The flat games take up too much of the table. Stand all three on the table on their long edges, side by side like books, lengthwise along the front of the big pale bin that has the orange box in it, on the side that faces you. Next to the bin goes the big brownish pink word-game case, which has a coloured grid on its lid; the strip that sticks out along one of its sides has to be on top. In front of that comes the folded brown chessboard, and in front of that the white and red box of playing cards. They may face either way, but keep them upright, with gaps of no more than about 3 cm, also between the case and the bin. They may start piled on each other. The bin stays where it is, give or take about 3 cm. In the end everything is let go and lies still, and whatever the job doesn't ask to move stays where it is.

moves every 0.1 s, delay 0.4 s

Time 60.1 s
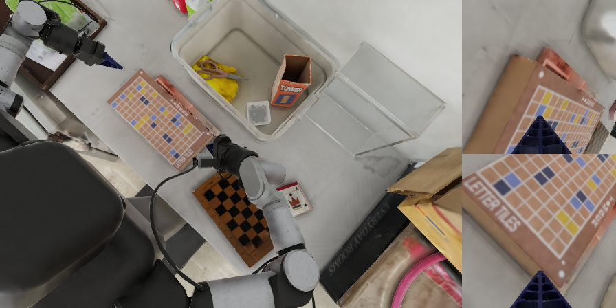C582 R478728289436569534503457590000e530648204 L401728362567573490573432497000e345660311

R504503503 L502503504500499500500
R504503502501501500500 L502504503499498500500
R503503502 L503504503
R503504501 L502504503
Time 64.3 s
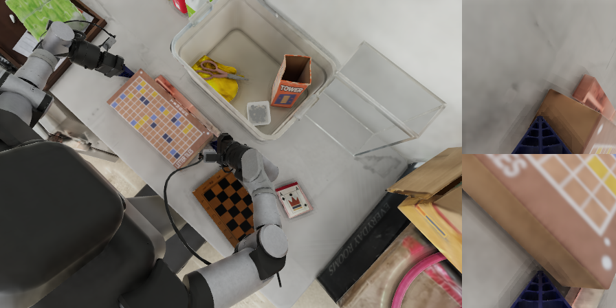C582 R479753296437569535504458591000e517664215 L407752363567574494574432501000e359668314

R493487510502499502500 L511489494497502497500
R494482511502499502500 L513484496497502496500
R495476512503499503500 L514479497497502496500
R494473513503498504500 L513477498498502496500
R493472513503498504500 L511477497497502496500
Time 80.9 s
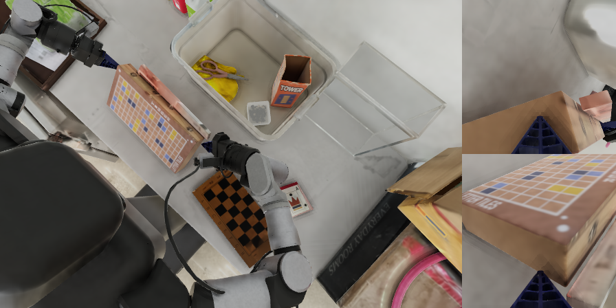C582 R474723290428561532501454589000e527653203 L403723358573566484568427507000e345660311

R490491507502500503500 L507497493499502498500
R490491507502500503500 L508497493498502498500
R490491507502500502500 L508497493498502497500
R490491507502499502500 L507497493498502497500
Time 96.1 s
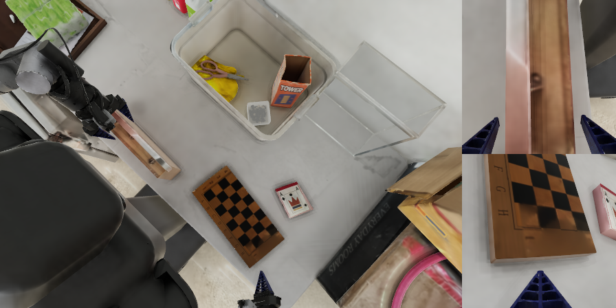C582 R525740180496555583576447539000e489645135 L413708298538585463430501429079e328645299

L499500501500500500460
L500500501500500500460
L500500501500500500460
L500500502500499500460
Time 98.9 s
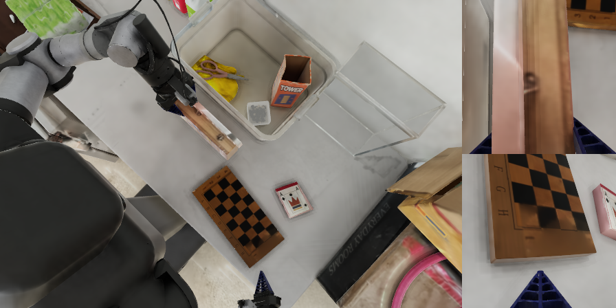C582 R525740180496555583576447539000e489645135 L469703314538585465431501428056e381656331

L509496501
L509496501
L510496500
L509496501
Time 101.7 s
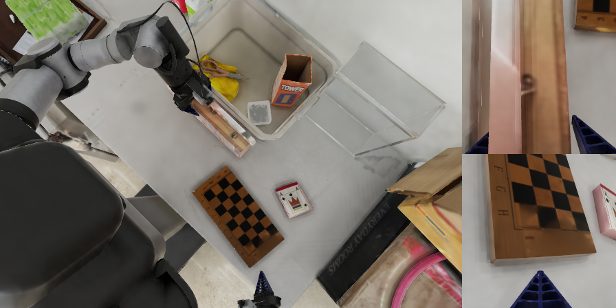C582 R525740180496555583576447539000e489645135 L479711317540584464430503429062e390659329

L496481503
L494457504
L494449490498498499500
L492457474496495498500
L490476465495494498484
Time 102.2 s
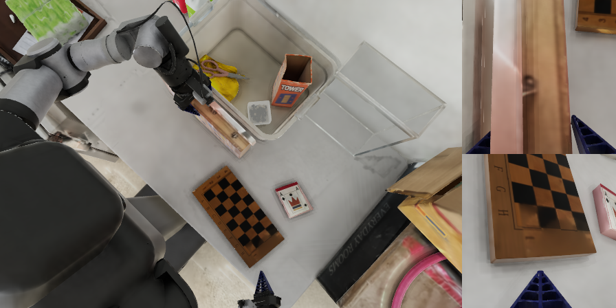C582 R525740180496555583576447539000e489645135 L479710317540584464430503428061e389658329

L491489465494494498484
L490495464493494499490
L493496476496496499500
L493502475496496498488
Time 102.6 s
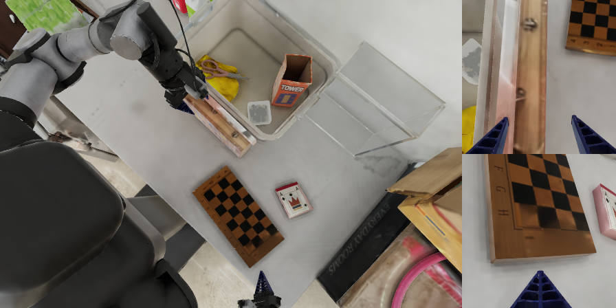C582 R525740180496555583576447539000e489645135 L477692311544582463435501424059e387654332

L493506469494493498488
L490508462493493499493
L493506475495496499500
L493514477496497499490
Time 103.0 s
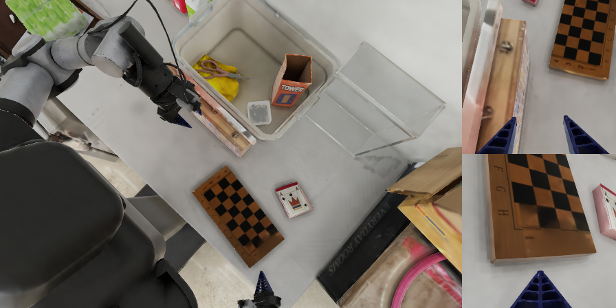C582 R525740180496555583576447539000e489645135 L474689299549578461442497419044e382657330

L494522475495495499490
L491526468494495499493
L493518478496497500500
L492521480496498501492
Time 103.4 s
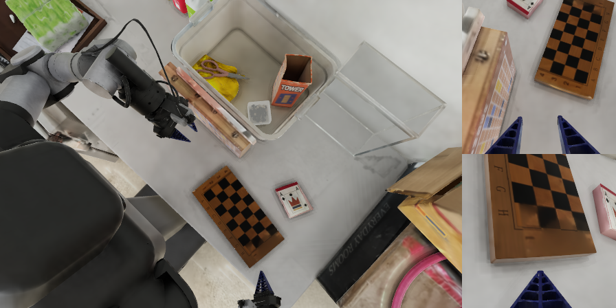C582 R525740180496555583576447539000e489645135 L472691289555573461449492414033e377663325

L495527482496496499493
L492533476495496500500
L493523482496498501500
L494523483496498500493
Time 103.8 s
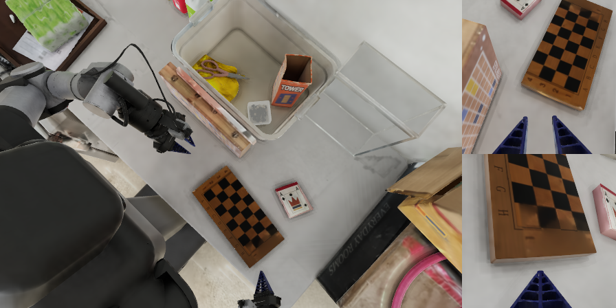C582 R525740180496555583576447539000e489645135 L471699280559570460454489412024e370670317

L495530484496497499493
L492536479495497501500
L494525486497497501500
L494525485497497501495
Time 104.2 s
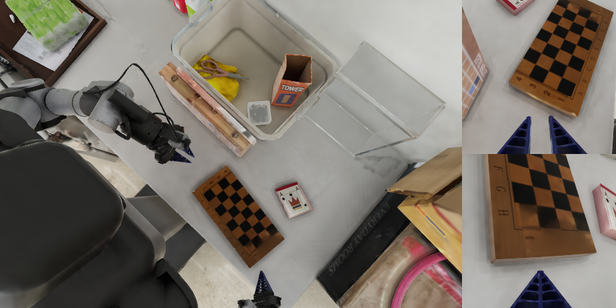C582 R525740180496555583576447539000e489645135 L470709274563567460458486410018e364675309

L494530483496497500495
L492534480495497500500
L494526486497497501500
L494522487497498501493
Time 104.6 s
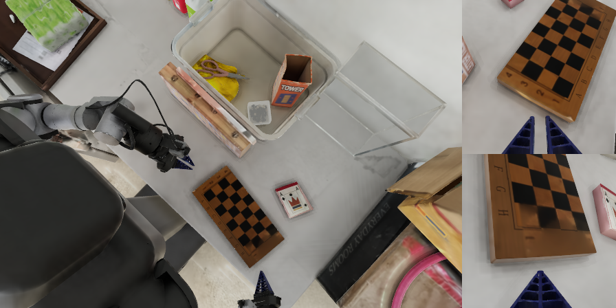C582 R525740180496555583576447539000e489645135 L468719268566565461462483409011e359678300

L496519488497498500493
L494519489497498501500
L495515491
L495513492
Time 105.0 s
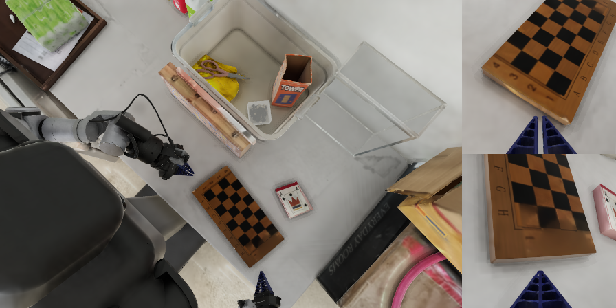C582 R525740180496555583576447539000e489645135 L467730263568562461466480408003e355679292

L496511492498499501500
L497509493
L497509493
L497508493499499500500
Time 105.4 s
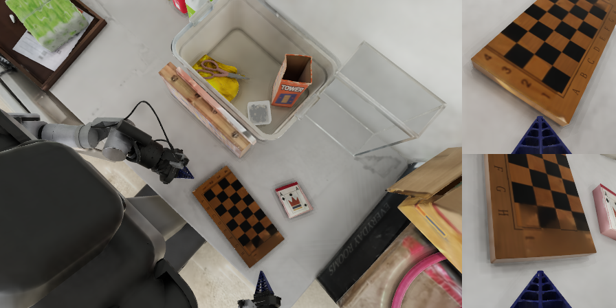C582 R525740180496555583576447539000e489645135 L466736260569561461468478408000e354680289

L496509493
L496507494
L497504496
L498502497
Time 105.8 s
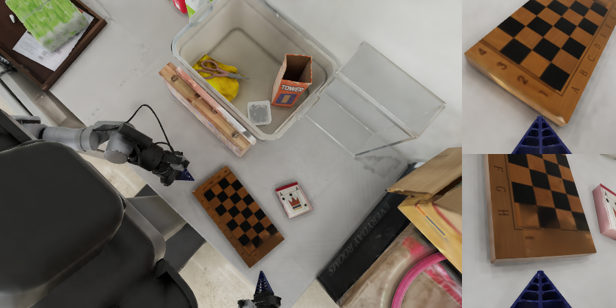C582 R525740180496555583576447539000e489645135 L466738258570560461469477408000e354680287

L498502497
L498501498
L498501499
hold
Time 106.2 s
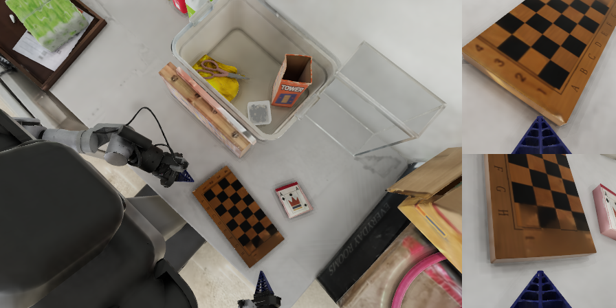C582 R525740180496555583576447539000e489645135 L466740257570560462470476408000e354680286

hold
hold
R499513503 L501515499
R499527506 L502530499
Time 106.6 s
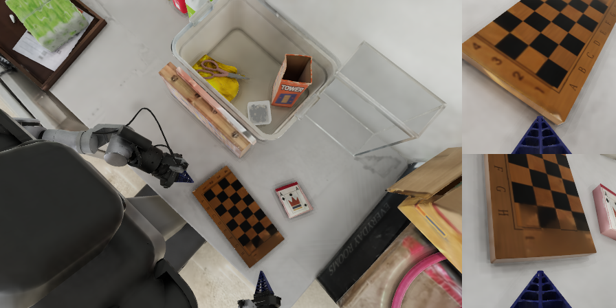C582 R525740180496555583576447539000e489645135 L465740257570560461470476408000e354680285

R496526509 L504529496
R495519508 L506522494
R493510509 L508511491
R491505510 L509505491
R491500509 L508499492
R492498508 L505496493
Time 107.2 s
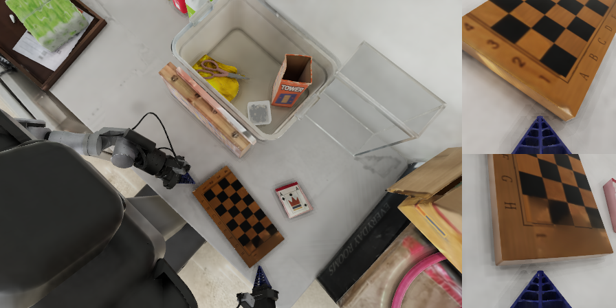C582 R524748183496555583576447539000e489652138 L466750256570560461470476408000e356682285

R491495507 L503492493
R490493506 L502489492
R489490505 L501485490
R488487504 L500483490
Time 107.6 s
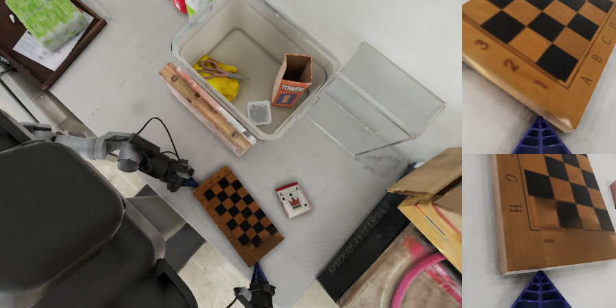C582 R523751185498557582576447539000e488652138 L468753254569561462470477407000e359684282

R487484502 L499480489498500498500
R486482502 L498478490498500498500
R486481502 L499476490498500498500
R487481503 L499476491
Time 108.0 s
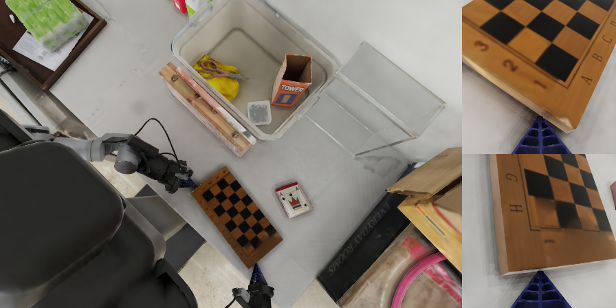C582 R522749184498558582576448539000e486649136 L466751252569562462470477407000e357683280

R488480504 L500476491498500498500
R489479505 L501476492
R491479506 L503475494
R493479507 L505474495498500498500
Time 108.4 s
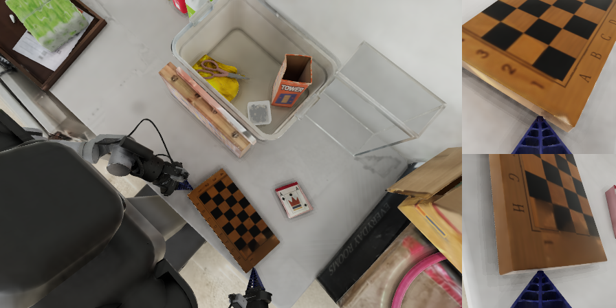C582 R519743182498558582576448539000e484643133 L464745250569562462470477408000e354682278

R495479509 L507475497498500498500
R497479511 L509476499498500498500
R500481513 L512477502498499497500
R502482513 L515477503499499497500
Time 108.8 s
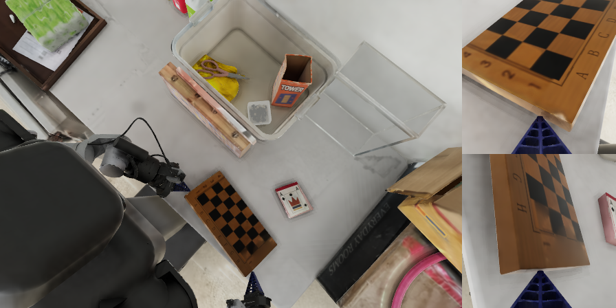C582 R517736181498558582576448539000e483636130 L462739249568562462470476408000e351680277

R503483514 L516478503
R504484515 L517478504499500497500
R500489512 L512484501498500497500
R496494509 L507489497498500498500
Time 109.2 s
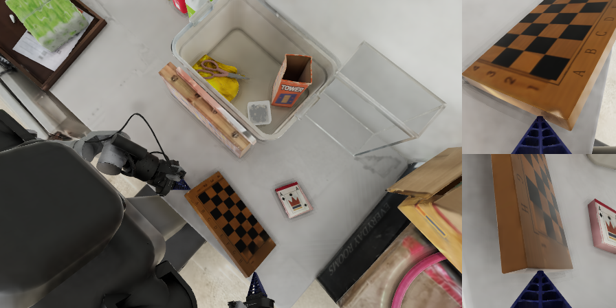C582 R519730182498557582576448539000e484630129 L464733251568562462470476408000e352681277

R493496507 L505492495
R494496507 L505492495
R494496507 L505492495
R494496507 L505492495
